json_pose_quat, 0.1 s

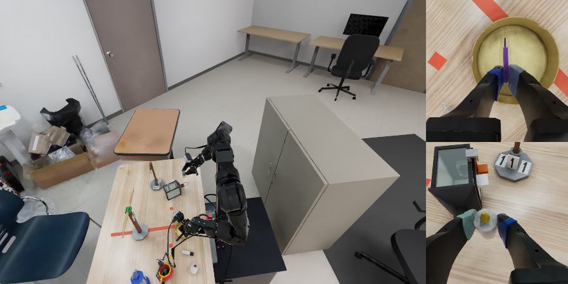R 207 -295 109, 82 20 -54, 25 -97 1, 24. L 219 48 43, 35 -36 -87, -71 -70 0, 4. Camera 123 560 1116, -10 -74 -66, -99 13 0
{"right": {"position": [0.207, -0.295, 0.109], "rotation": [0.055, -0.869, -0.112, -0.479], "gripper": 0.024}, "left": {"position": [0.219, 0.048, 0.043], "rotation": [0.101, 0.892, -0.371, 0.238], "gripper": 0.004}}

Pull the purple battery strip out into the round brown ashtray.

{"right": {"position": [0.230, -0.335, 0.065], "rotation": [0.041, -0.866, -0.074, -0.493], "gripper": 0.011}, "left": {"position": [0.219, 0.046, 0.038], "rotation": [0.101, 0.891, -0.373, 0.238], "gripper": 0.000}}
